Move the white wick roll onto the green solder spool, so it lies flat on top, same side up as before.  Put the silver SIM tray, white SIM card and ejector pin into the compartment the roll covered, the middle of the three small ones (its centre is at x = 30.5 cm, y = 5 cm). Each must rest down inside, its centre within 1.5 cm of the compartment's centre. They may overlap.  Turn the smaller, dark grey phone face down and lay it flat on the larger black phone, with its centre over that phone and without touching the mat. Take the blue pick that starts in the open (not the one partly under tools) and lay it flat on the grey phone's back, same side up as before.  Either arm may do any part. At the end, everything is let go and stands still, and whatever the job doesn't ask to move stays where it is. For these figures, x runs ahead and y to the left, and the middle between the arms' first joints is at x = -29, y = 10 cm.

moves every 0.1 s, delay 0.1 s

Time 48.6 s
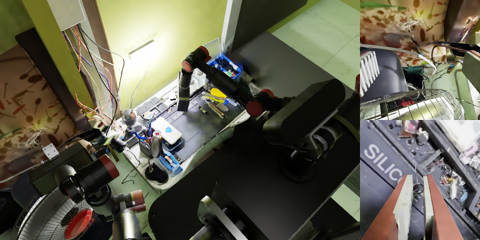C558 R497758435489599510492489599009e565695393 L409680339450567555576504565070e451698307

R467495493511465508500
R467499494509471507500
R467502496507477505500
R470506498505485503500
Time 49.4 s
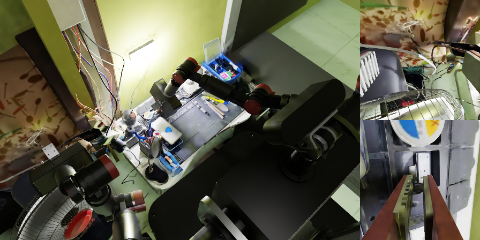C558 R472760432468593516441467574009e562690393 L409680339450567555576504565070e451698307

R497502501
R499502501
hold
hold
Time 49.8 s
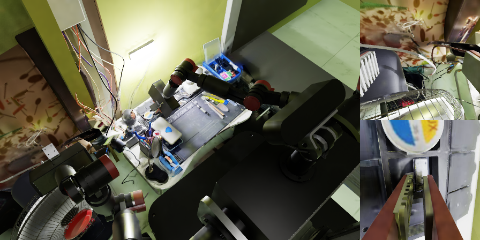C558 R471762433468593516441467574009e561687395 L409680339450567555576504565070e451698307

hold
R500499500500500500514
R500499500500500500506
R501495499
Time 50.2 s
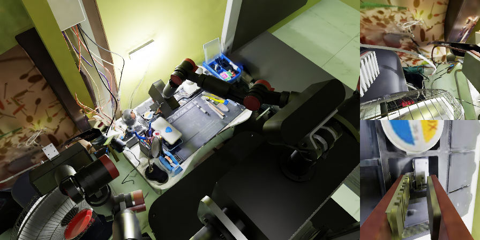C558 R471762433468593516441467574016e561688395 L409680339450567555576504565070e451698307

R502490499
R507485499
R512481498
R513481498
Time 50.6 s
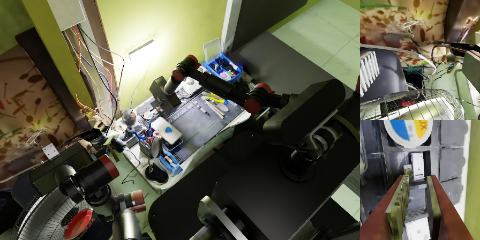C558 R473756433467593516442467574014e562690393 L409680339450567555576504565070e451698307

R514482498
R511488499
R507493499
R503497500
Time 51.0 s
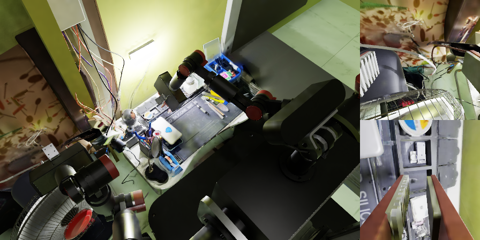C558 R478750432467593516442467574014e564695390 L409680339450567555576504565070e451698307

R501500500
hold
hold
hold
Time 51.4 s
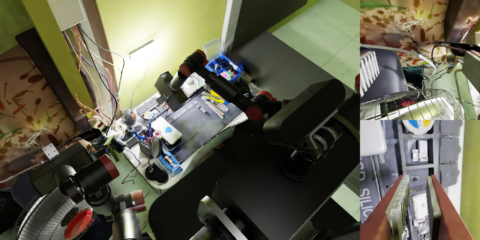C558 R479749432467593516442467574014e564695390 L409680339450567555576504565070e451698307

hold
hold
hold
hold
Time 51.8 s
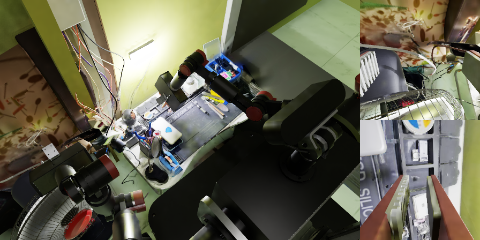C558 R479749432467593516442467574014e564696390 L409680339450567555576504565070e451698307

hold
hold
hold
hold
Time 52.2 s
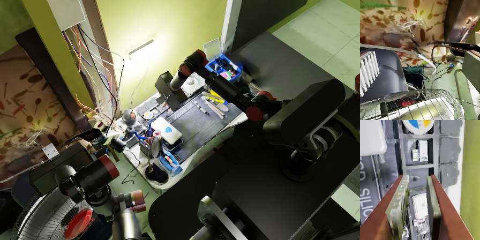C558 R479749432467593516442467574014e564696390 L409680339450567555576504565070e451698307

hold
hold
hold
hold
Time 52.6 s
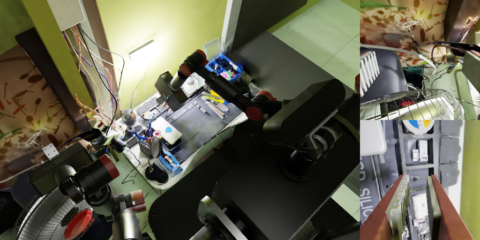C558 R479749432467593516442467574014e564696390 L409680339450567555576504565070e451698307

done
